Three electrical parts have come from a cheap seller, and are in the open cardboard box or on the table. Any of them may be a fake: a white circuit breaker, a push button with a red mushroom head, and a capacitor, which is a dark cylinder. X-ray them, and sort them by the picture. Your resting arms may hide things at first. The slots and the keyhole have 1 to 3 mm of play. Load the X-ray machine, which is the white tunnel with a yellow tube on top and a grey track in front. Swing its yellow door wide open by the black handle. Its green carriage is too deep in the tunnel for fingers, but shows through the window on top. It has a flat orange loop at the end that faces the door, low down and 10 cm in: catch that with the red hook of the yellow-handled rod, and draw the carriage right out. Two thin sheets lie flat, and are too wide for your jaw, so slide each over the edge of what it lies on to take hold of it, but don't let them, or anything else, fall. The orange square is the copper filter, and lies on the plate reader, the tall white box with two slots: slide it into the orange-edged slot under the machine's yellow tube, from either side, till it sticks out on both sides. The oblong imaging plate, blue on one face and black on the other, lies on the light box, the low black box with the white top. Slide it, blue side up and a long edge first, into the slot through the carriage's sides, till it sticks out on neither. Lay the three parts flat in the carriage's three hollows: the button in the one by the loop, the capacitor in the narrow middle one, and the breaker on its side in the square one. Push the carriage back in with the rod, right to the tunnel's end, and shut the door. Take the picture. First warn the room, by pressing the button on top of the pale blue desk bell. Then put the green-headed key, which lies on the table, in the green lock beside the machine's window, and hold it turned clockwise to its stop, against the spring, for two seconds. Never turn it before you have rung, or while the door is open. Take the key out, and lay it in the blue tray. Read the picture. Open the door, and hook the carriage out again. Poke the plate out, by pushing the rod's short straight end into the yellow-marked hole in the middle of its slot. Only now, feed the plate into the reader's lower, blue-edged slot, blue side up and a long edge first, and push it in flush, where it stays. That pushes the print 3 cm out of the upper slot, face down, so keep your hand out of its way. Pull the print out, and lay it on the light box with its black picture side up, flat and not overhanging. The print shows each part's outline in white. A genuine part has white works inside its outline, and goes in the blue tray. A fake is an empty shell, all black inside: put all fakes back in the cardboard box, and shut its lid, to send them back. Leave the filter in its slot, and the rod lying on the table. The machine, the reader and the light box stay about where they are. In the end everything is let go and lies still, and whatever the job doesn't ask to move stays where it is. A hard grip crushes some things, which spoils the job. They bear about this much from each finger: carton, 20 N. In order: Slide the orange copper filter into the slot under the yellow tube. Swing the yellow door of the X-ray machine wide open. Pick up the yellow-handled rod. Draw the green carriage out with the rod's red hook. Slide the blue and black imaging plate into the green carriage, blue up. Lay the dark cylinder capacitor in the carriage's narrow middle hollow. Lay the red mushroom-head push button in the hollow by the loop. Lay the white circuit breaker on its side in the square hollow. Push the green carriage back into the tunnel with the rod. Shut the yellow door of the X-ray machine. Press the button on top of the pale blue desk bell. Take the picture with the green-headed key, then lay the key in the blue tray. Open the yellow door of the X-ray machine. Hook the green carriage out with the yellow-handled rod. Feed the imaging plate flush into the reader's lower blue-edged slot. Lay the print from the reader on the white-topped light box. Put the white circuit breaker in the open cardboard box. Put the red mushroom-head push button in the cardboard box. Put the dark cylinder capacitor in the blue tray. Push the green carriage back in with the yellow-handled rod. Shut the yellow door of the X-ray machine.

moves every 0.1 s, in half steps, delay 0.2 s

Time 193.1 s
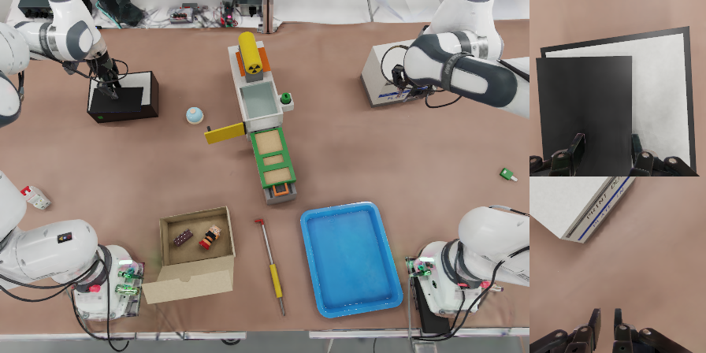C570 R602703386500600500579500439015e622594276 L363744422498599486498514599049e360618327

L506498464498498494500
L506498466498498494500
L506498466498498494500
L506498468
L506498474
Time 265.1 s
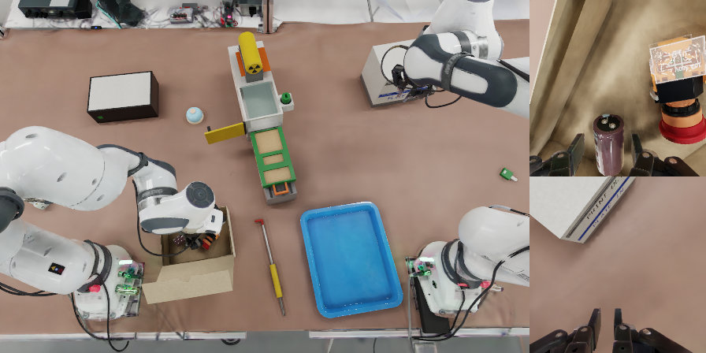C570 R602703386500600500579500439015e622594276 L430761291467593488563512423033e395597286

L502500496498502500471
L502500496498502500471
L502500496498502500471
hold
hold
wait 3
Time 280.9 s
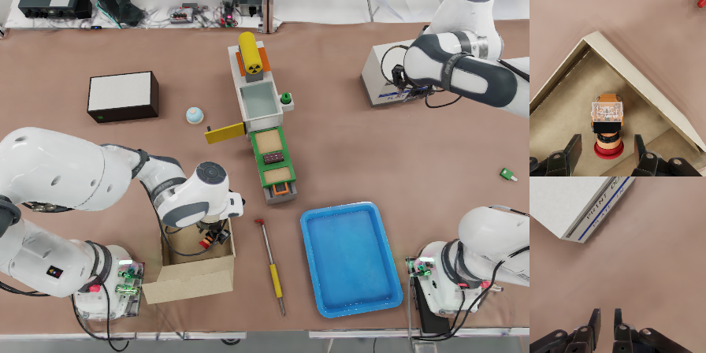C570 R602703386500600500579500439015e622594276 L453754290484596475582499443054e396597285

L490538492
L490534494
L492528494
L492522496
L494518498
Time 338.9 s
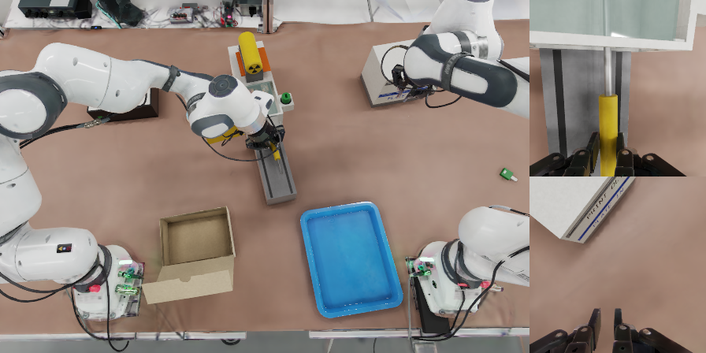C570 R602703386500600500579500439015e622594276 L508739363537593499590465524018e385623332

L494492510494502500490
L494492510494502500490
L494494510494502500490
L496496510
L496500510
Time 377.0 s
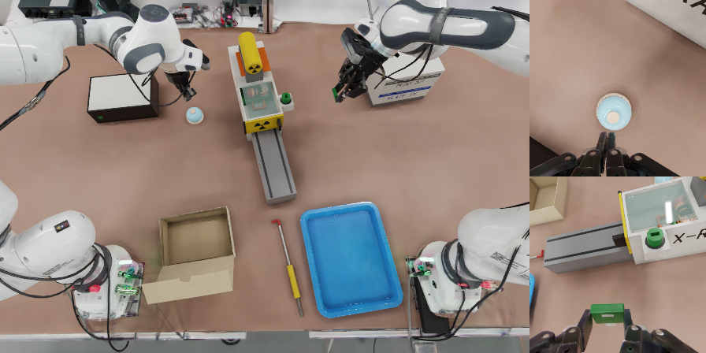C570 R546706392450584478483515597034e638604313 L431735408499600499568500426000e355622329

R348510563514496540490
R382526559510498534490e483578588
R428532554506500524490
R462532550504500516490
R480518544502502512490
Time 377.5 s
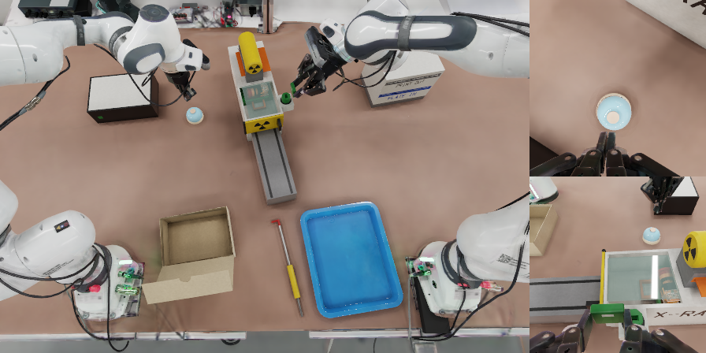C570 R519708397436575484478502597034e635613324 L431735408499600499568500426000e355622329

R488504540502502510490
R490496536502502510490
R490494534504502508490
R490494532504502508490
R490496532502502508490
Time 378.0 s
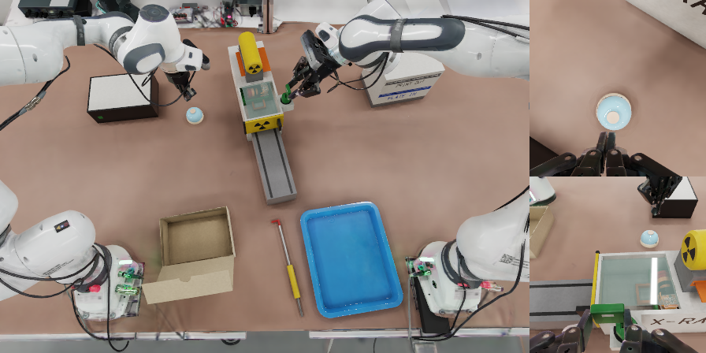C570 R518711398435574483478502597034e634616328 L431735408499600499568500426000e355622329

R492498528502502508490
R492502520500500506490
R494504512
R496502504
hold
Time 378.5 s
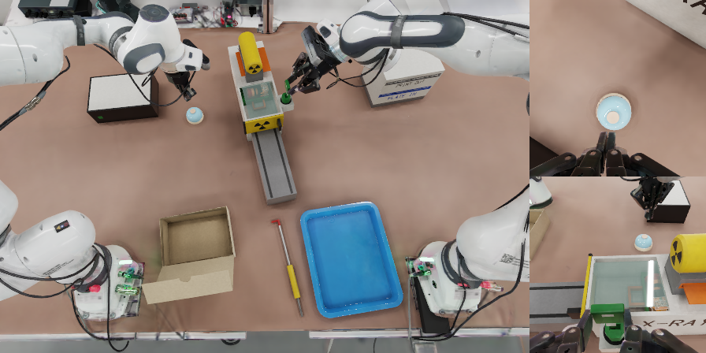C570 R517711402432572484478500598034e634618329 L431735408499600499568500426000e355622329

R500496496
R502496496
R504496496
R506496496
R506498496
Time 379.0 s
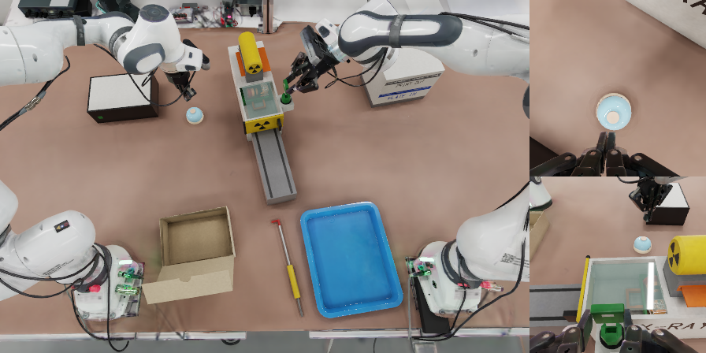C570 R516711403431571484478500598034e634619331 L431735408499600499568500426000e355622329

R506498496
R506498496
R506498496
R506498496
R506500496
R506502496
R506504496
R506504496
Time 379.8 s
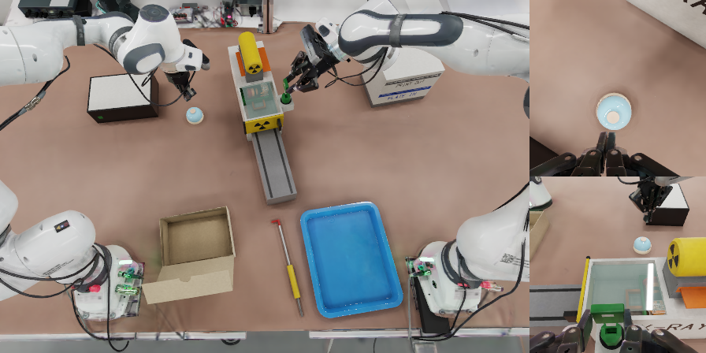C570 R516710402432571484478500597034e634619330 L431735408499600499568500426000e355622329

R506504498
R504502498
hold
hold
hold
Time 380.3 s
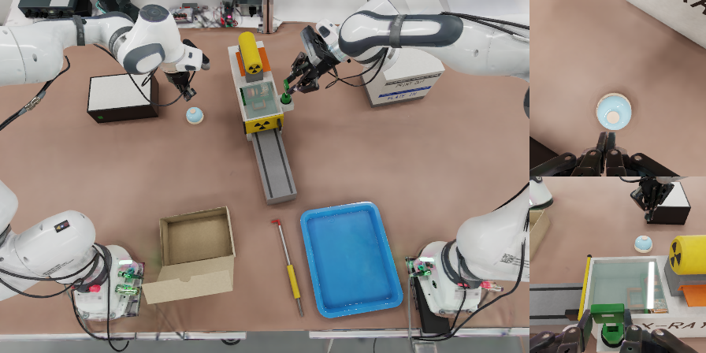C570 R517711402432571484477500597033e634619330 L431735408499600499568500426000e355622329

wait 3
R500504500
R500508502
R500512502
R500514504
R500514506
R498512506
R496508506
R496506506
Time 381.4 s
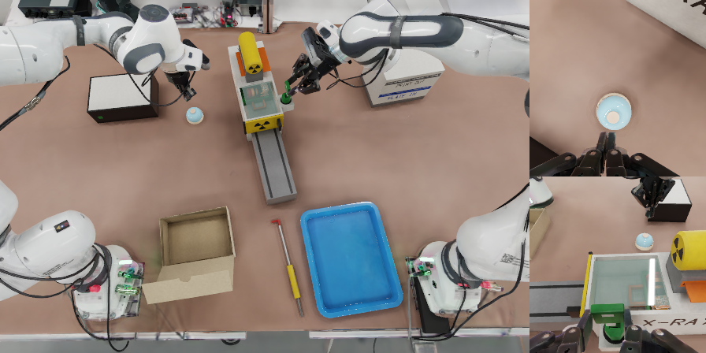C570 R518712402432572484478501597033e634618330 L431735408499600499568500426000e355622329

R494506506
R494506506
R494506506
R494506506
R494506506
R494506506
R494504504
R496502504
R496498504
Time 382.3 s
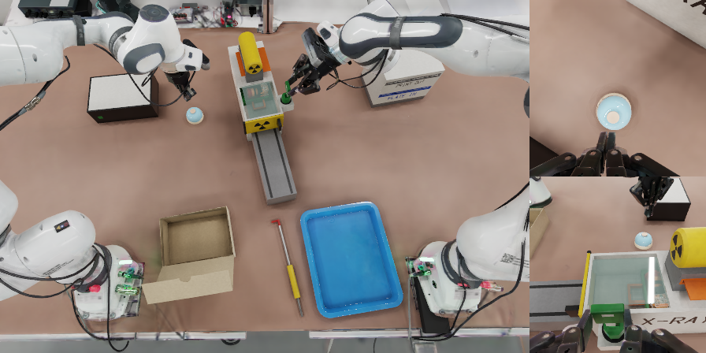C570 R518713402432572484479501598033e634619330 L431735408499600499568500426000e355622329

R496496504
R496496502
R496496502
hold
hold
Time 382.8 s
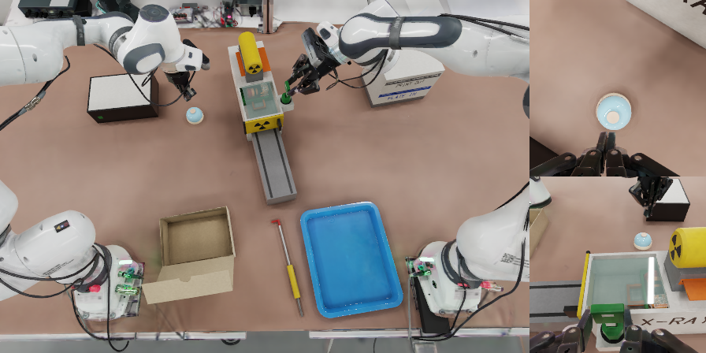C570 R517713402432571484478501598033e634619331 L431735408499600499568500426000e355622329

hold
hold
hold
hold
hold
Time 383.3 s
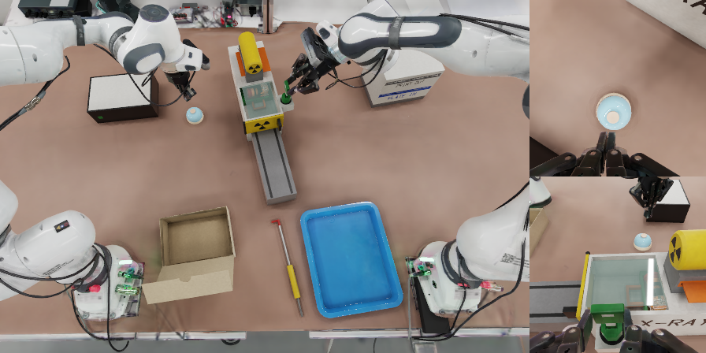C570 R517713403432571484478500598033e634620331 L431735408499600499568500426000e355622329

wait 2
R502500500
R502502498
R502504498
R502506498
R502510498
R502512498
R502514500
R502516500
R502518502
R502520502
R502520502
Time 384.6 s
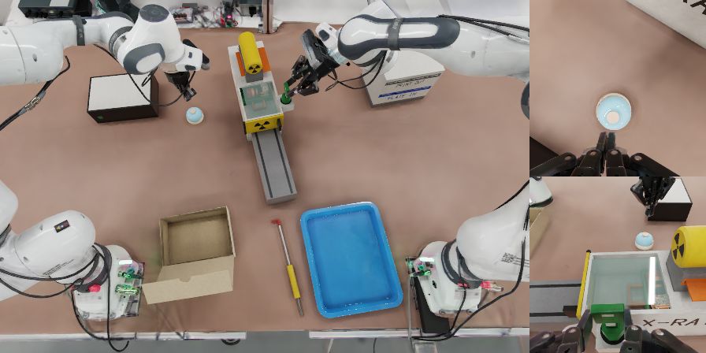C570 R517715402432571483477501597033e634621332 L431735408499600499568500426000e355622329

R502522502
R502520500
R502518500
R502514500
R502512500
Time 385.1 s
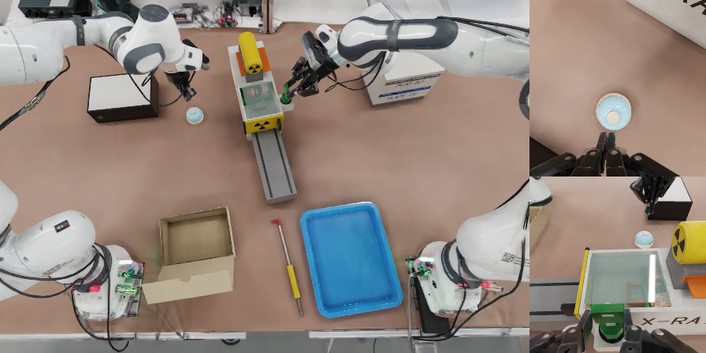C570 R517717402431571483477501597033e635622333 L431735408499600499568500426000e355622329

R502510500
R502508500
R502508500
R502506500
hold
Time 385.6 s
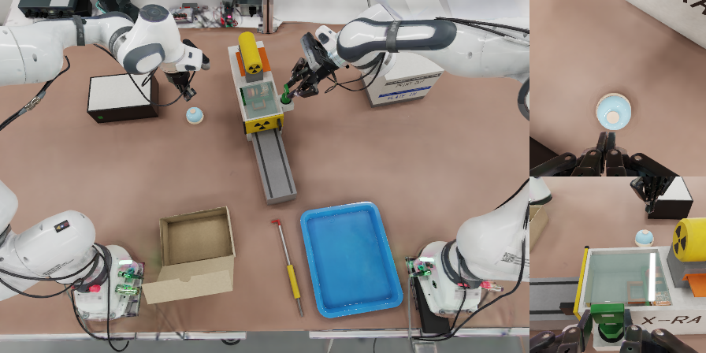C570 R517718402432571483477501597033e634622333 L431735408499600499568500426000e355622329

hold
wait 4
R502498498
R502498498
R502498498
hold
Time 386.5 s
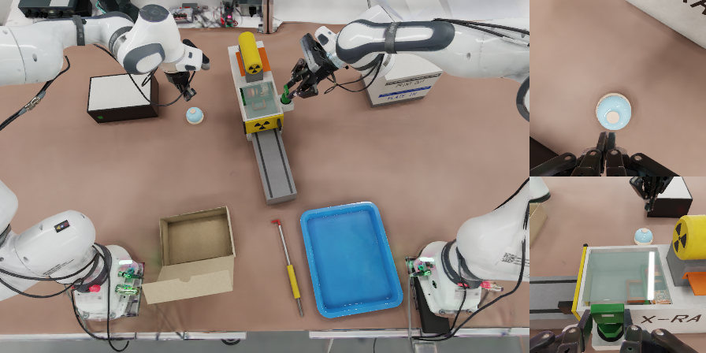C570 R517719402432572484478501597033e634622333 L431735408499600499568500426000e355622329

R502500498
hold
R504500498
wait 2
R502498500500506500490
R502498500500512500490
R502498498500528500490
R504498496498542500490
R504498496498556500490
R504498496498564500490
R504498496496568500490
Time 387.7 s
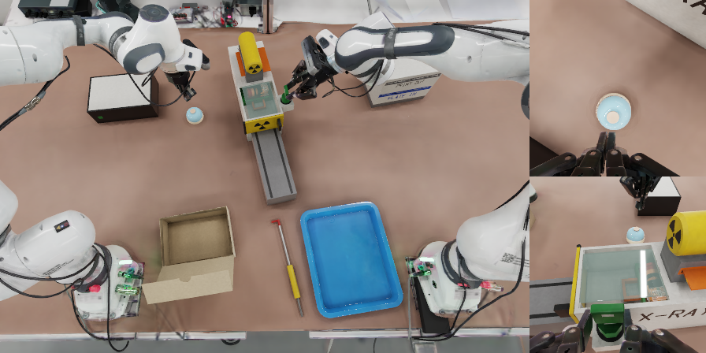C570 R517719403430572495492499600033e634619331 L431735408499600499568500426000e355622329

R504498496496570500490
R504496496494570502490
R504496496494570502490
R502496496494568502490
R502498496494568502490
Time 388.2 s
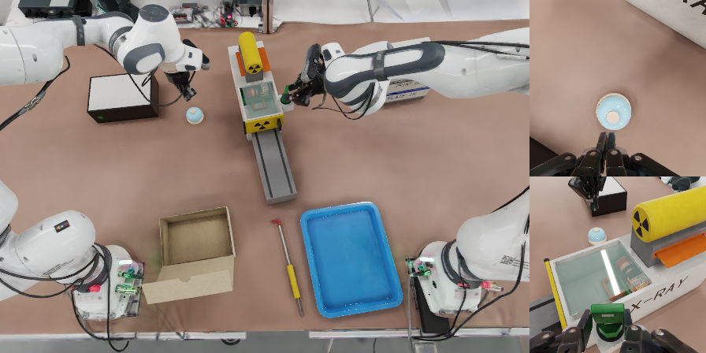C570 R517719402434571524532497595033e629615326 L431735408499600499568500426000e355622329

R502498496494564502490
R502498496492560502490
R502498496492554502490
R502498496492550502490
R502498496492548504490
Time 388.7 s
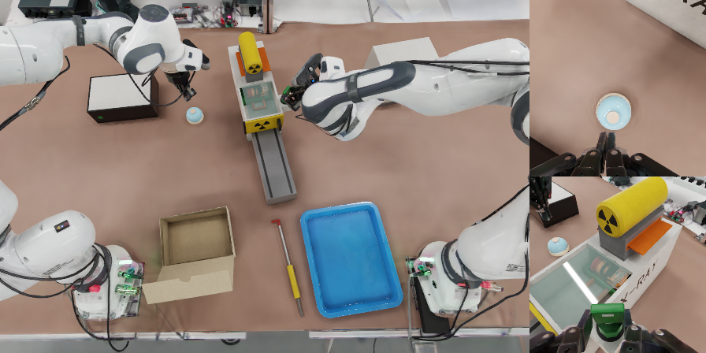C570 R517719402447571547564497577033e618614322 L431735408499600499568500426000e355622329

R502498496494546504490
R502498496494544506490e426500452
R502498496494542506490e428502452
R502500496494534506490
R502500496496528504490
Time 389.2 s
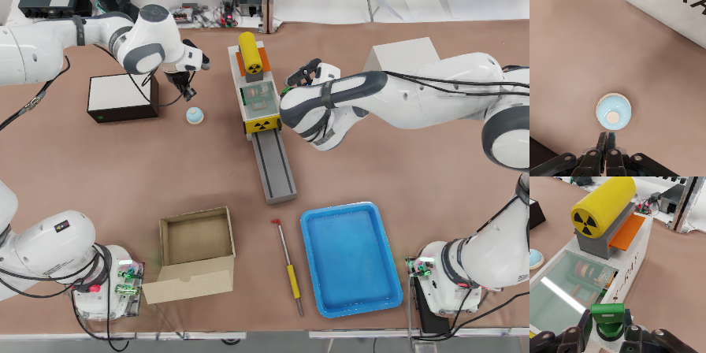C570 R517719402460571557580497560033e606614316 L431735408499600499568500426000e355622329

R502500496496520506490
R502500496494516506490e480502484
R502500496494514506490e484500486
R502500496494514506490
R502500496496512506490
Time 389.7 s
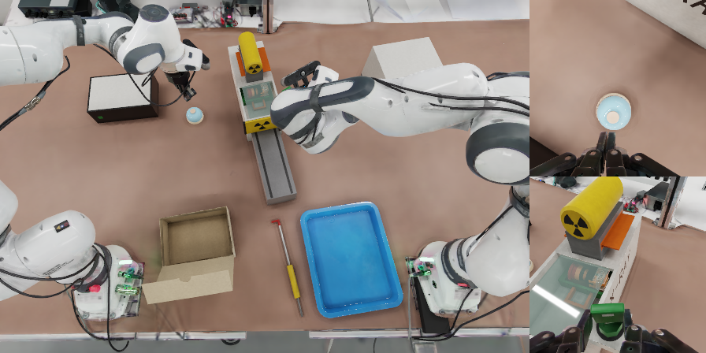C570 R517719401464571560584497554034e600614312 L431735408499600499568500426000e355622329

R502500496496510506490
R502500496496508504490
R502500496496508504490
R502500496496506504490
hold
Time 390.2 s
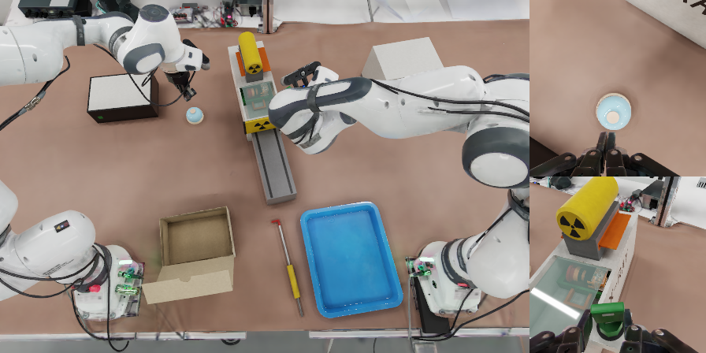C570 R517719401465572561586499550034e598614311 L431735408499600499568500426000e355622329

hold
hold
hold
hold
hold
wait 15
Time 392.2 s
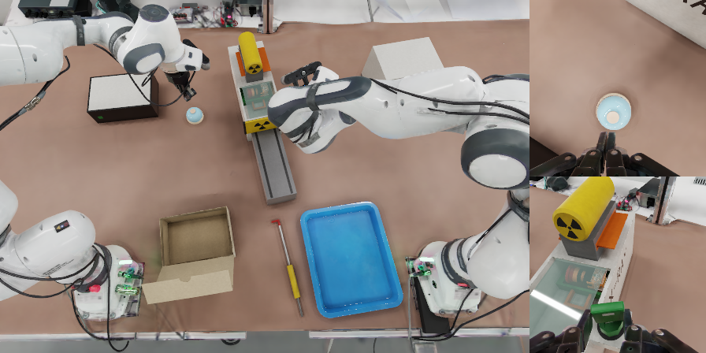C570 R517719401466572561587501549034e599614311 L431735408500600499568500426000e355622329

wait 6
R502500498500494498490
R502500498500490498490
R502500498500482498490
R502500498500472498490
R502500498502462498490
R502500498502454498490
R502500498502448498490e592482537
R502500498500444498490
R502498498500440498490
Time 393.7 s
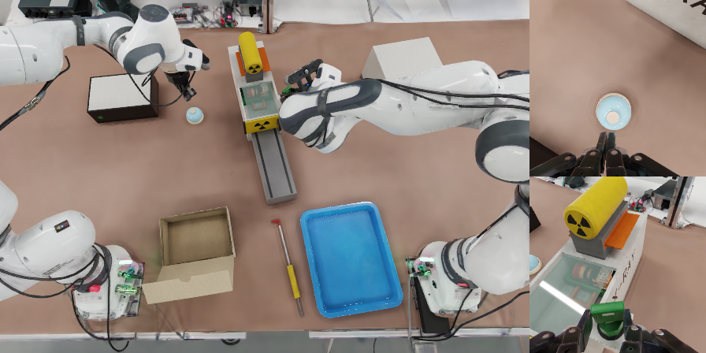C570 R517719401456571554578501563034e607612313 L431735408500600499568500426000e355622329

R502498498502436498490
R500500498502432498490
R500502498504428498490
R500504498506426500490
R498504500506424500490
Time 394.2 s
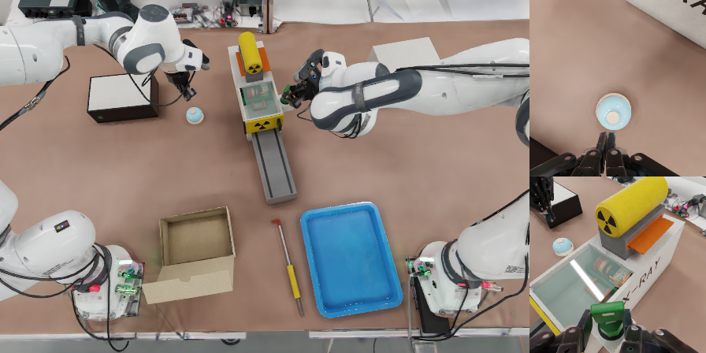C570 R517718402440573534551502586034e624612321 L431735408500600499568500426000e355622329

R498504500506424502490
R496504502504422502490
R496504502504426504490
R496504502504430504490
R496504500506442506490
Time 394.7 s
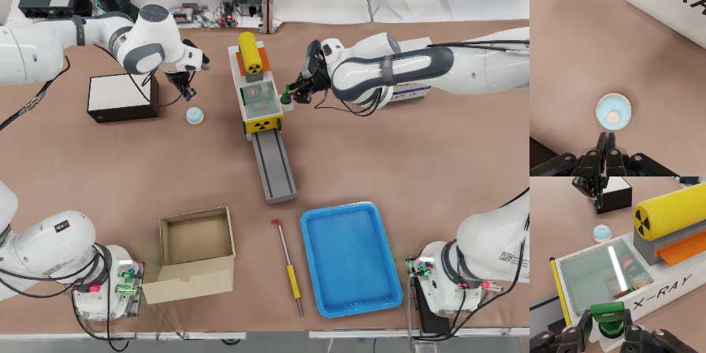C570 R518718402432573507513502599034e637617329 L431735408500600499568500426000e355622329

R496504500506452506490e536558544
R496504498506466504490
R496502498506476504490
R496500498506482504490
R496498498506484504490
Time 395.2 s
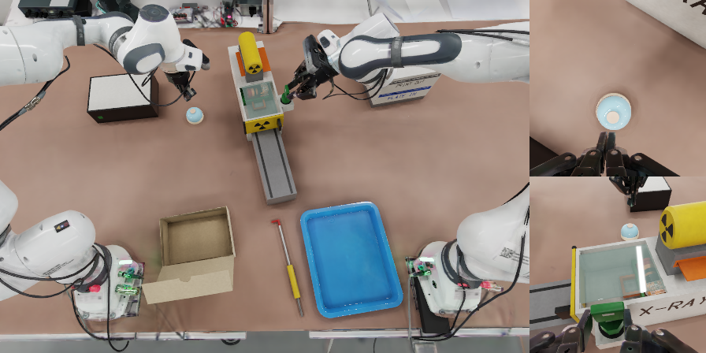C570 R518719402432573492492503600034e640623334 L431735408500600499568500426000e355622329

R496496498506484504490
R496496498506484504490
R496496498504488506490
R498496498502490504490
R498496498502494504490
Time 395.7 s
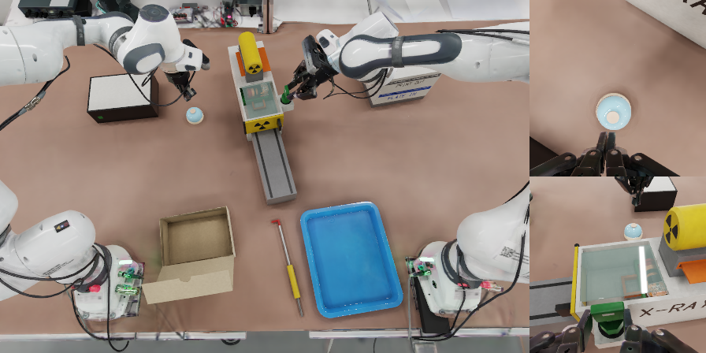C570 R518719402432573491487501599034e641625335 L431735408500600499568500426000e355622329

R496496498
R496496498
R496496498
R496496498
R496496498
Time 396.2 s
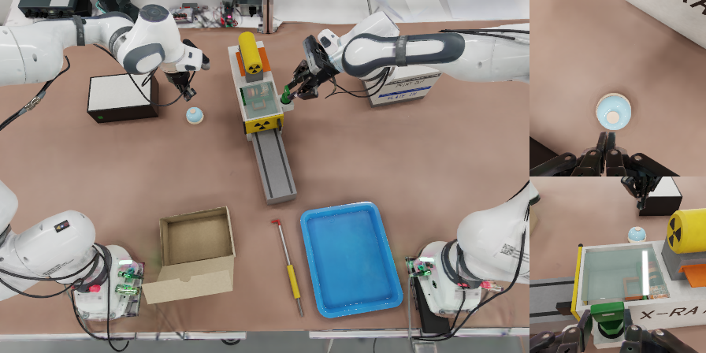C570 R518719402431571489484500599034e644627336 L431735408500600499568500426000e355622329

R496492498
R496488498
R496478498
R496468498
R496456498
R496444498
R502440492498500496490
R510440486496500492490
R536460468492494480490
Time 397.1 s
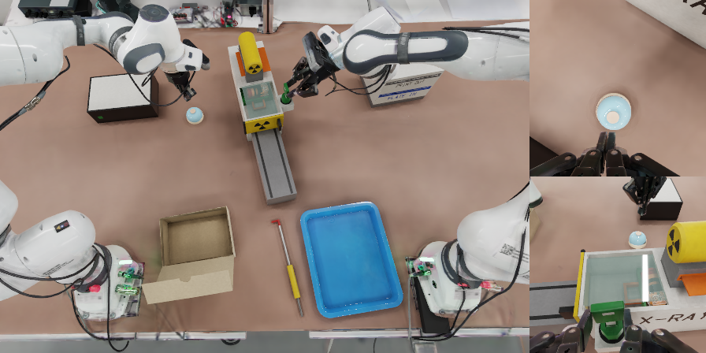C570 R516713401430571487482499598034e644625335 L431735408500600499568500426000e355622329

R562480452488488468490
R590510419484478450490
R609530395484470436490
R623552379492466422490
R625562371501464414490
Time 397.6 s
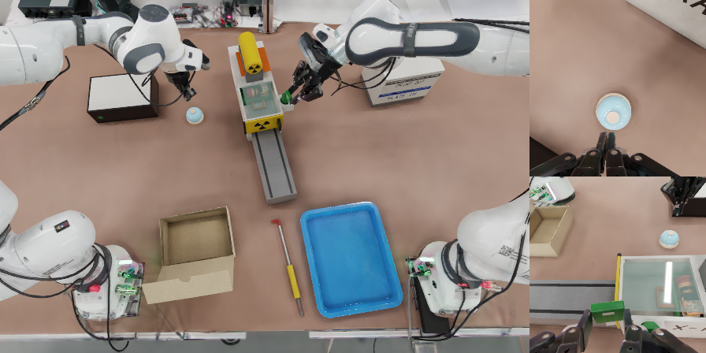C570 R522709385447579469466513593034e641618329 L431735408500600499568500426000e355622329

R623570365513464410490
R625572361523464408490
R627570361537466412490
R631568365546466416490
R635566367560466424490
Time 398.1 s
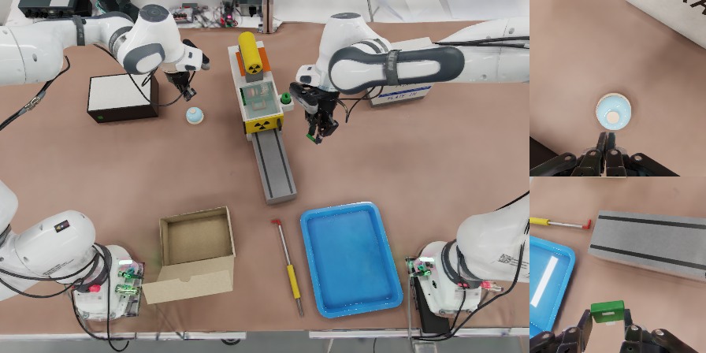C570 R541722354503592461451535580034e630610319 L431735408500600499568500426000e355622329

R639564371570464430490
R635564377580464442490
R627562381586462455490
R615560393584462470490
R603558405580462480490
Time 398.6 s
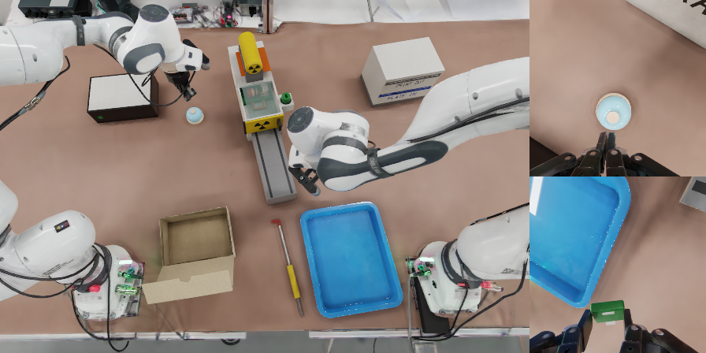C570 R561737324549587502445530578034e618601302 L431735408500600499568500426000e355622329

R582558428568468492490
R562564444556474500490e442520500
R540566464536486502490
R526574476522494502490
R514568490508502502490
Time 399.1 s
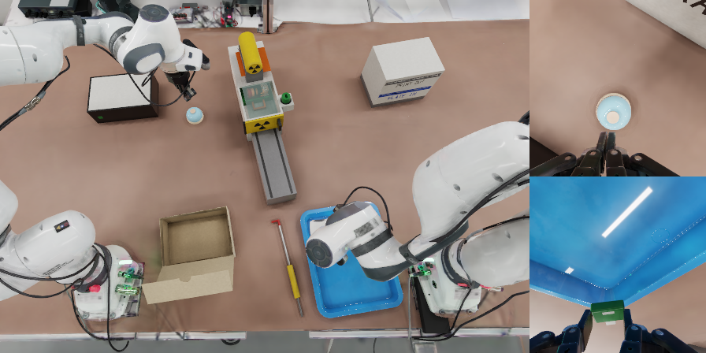C570 R576747306550571550427503569034e609601293 L431735408500600499568500426000e355622329

R510562498502508500490
R504542504500510500490
R498524508500508502490
R496512510502506502490
R496506510504504504490
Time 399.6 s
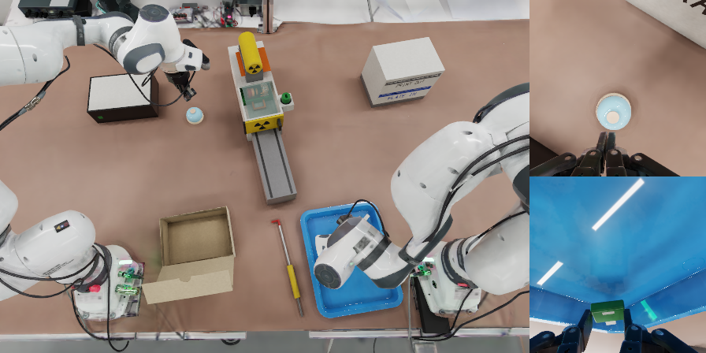C570 R578756304550570551427502568034e601607300 L431735408500600499568500426000e355622329

R498502512506504504490
R498504512506504504490
R498502510504504502490
R498502508
R498502504
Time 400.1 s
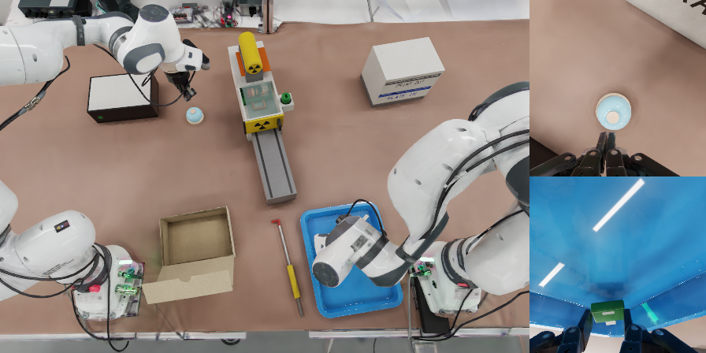C570 R578756304550570552428500569034e601608301 L431735408500600499568500426000e355622329

hold
hold
hold
hold
R500504498
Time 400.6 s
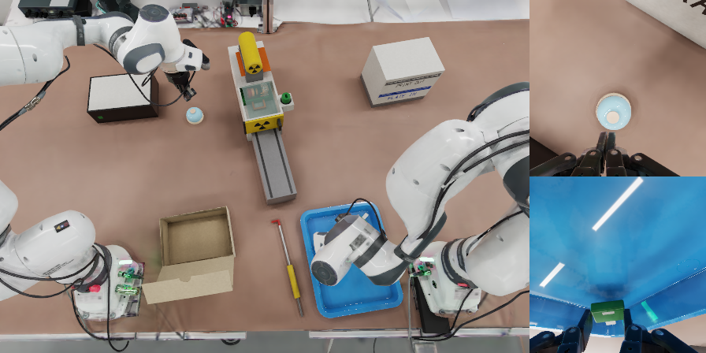C570 R578757305550569552428500570034e600608301 L431735408500600499568500426000e355622329

R500506498
R500512498
R500518498
R500520498
R500520494
R500516494
R498512494
R498508496
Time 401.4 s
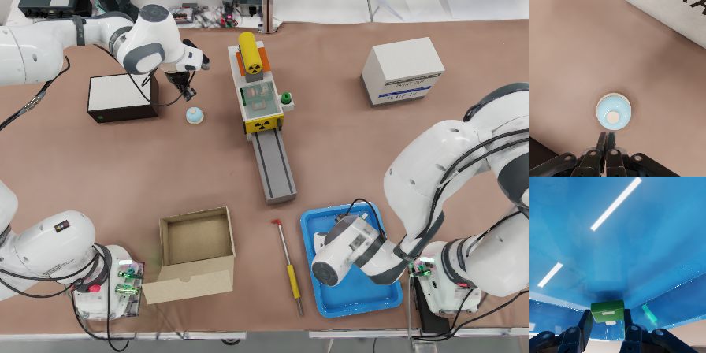C570 R578758305550569552428499569034e599609302 L431735408500600499568500426000e355622329

R498506496
R500506498500500500517
R500506498500500500517
R500504498500500500517
R500502498500500500512
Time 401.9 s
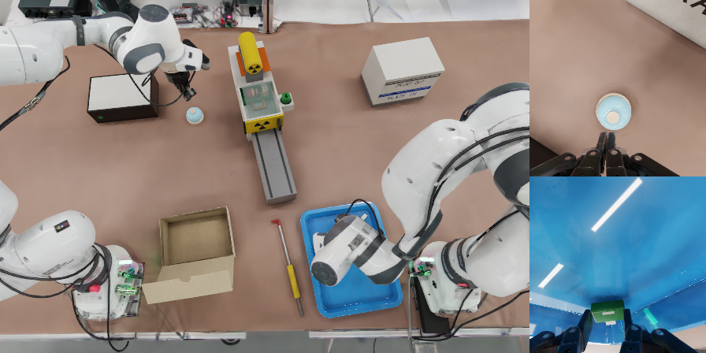C570 R578759305549570552428499569039e598610303 L431735408500600499568500426000e355622329

hold
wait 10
R500494500 L506498496500496500500
R498488498 L514496494500494500500
R494472494 L540490486500484500540
R490456490 L564484476500474500540
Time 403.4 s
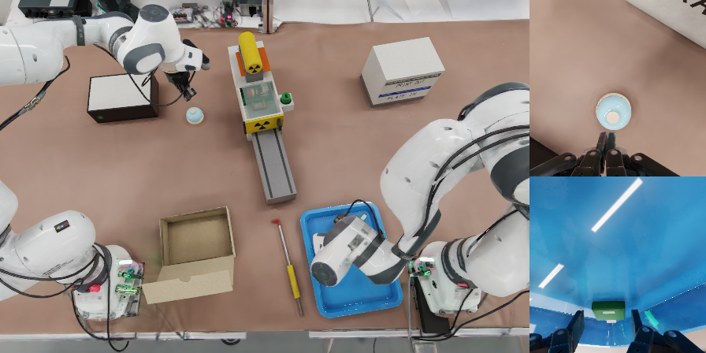C570 R578760305550570552428499570051e598610303 L431735408500600499568500426000e356622329

R488434486 L606476463500458500540
R490416486500504500500 L638468453500446500532
R488400494502512506476 L666458445500436502520
R486390506504520514476 L680450445502430504508
R480394536512538530477 L688446447502426504500
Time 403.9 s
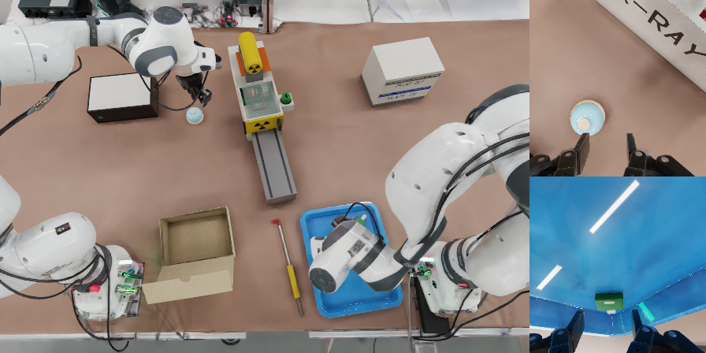C570 R573752301548571552429497570050e602605296 L449732401502600499583497444046e363621330

R474400562518550544491 L688448451502422504500
R473416602526568558500 L688452453500422504500
R473426628532580566500 L688458455500422504500
R477436646534592570500 L678470459498426502500
R479444646532602572500 L672484461498430500500
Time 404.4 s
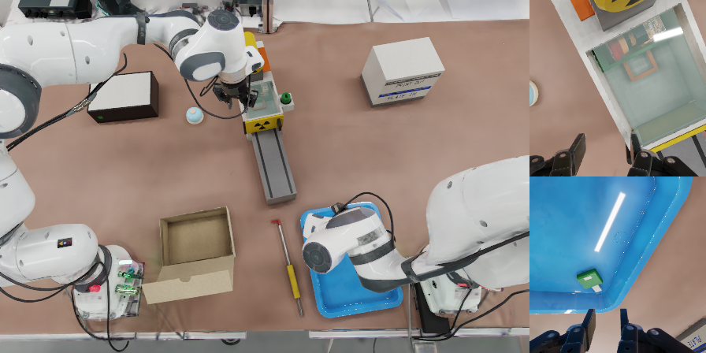C570 R566736309544579542460475588027e615595274 L484721388501600501599500486046e384621329

R491454640526610570500 L642516471496444500500
R497458634522614570500 L616544481492456498500
R513456628518618566500 L578572492490470498500
R523450624516620564500 L548586504490480498500
R543444616514622560500 L528586510492486498500
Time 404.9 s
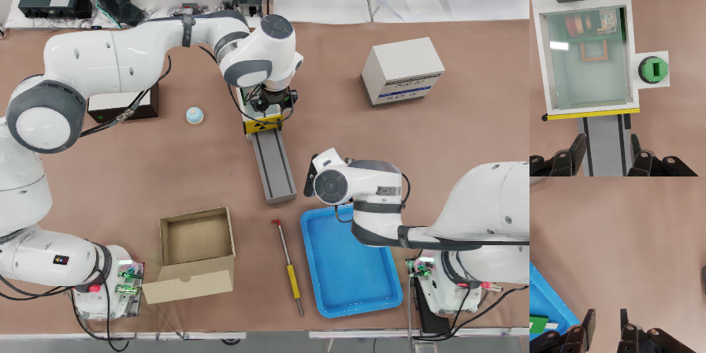C570 R564728335533589532537457582027e620594262 L508718380500600503599500517046e401625328

R559440610514622556500 L520580512496490498500
R577438600512624552500 L522572512498492498500
R587436595510624548500 L522566512500494498500
R598434585506624544500 L524562510502494498500
R604436577502622540500 L524562510504494498500
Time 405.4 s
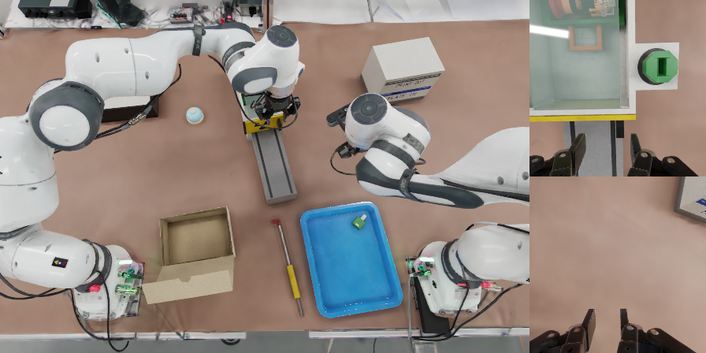C570 R575720355520597515594476526027e622594262 L509728380499600498598501520046e404630331

R602438561496614536500 L524556510504494498500
R596442549494606532500 L522552508504494500500
R580448536492588526500 L520542508
R566454526494574522500 L520536508
R544464518496552518500 L522532510
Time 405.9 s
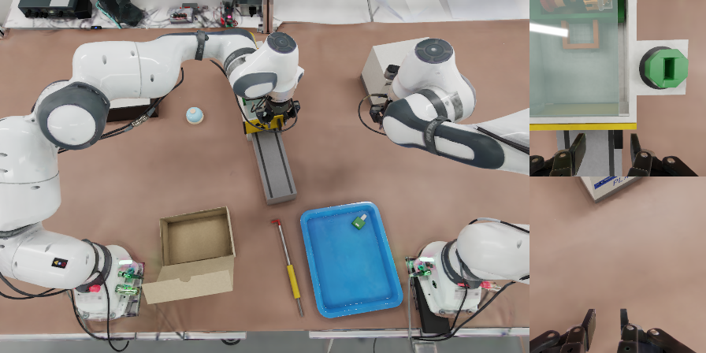C570 R594711366508600503591494458027e624593261 L509733381499600498598501521046e405632332

R528470510498538514500 L522530510
R512476504500524510500 L520530510
R504480502500514508500 L520528508
R500482502500510508500 L516522504
R500482502502508508500 L510512504
